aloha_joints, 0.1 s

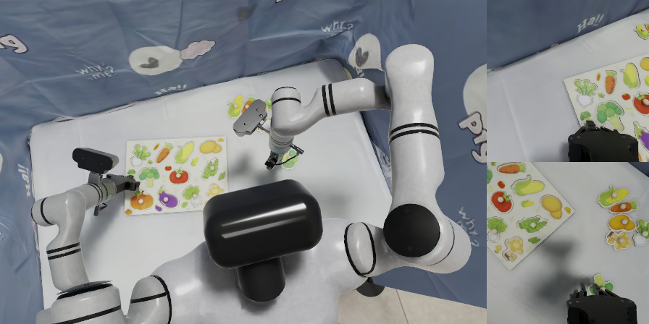R joints 70 82 -156 -95 -98 -70 218, 262 -138 52, -5 -3 -100, 61 -79 0, 21. L joints 0 -107 84 99 139 80 -151, 322 287 14, 36 -20 -91, -50 -87 0, 0. Camera 39 17 950, 26 -7 -96, -24 -97 0
[-0.001, -1.859, 1.468, 1.736, 2.421, 1.392, -2.634, 0.00, 1.229, 1.426, -2.724, -1.653, -1.712, -1.214, 3.813, 0.33]

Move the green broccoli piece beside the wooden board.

[-0.003, -1.859, 1.470, 1.730, 2.421, 1.396, -2.635, 0.04, 1.191, 1.397, -2.711, -1.644, -1.707, -1.224, 3.755, 0.35]
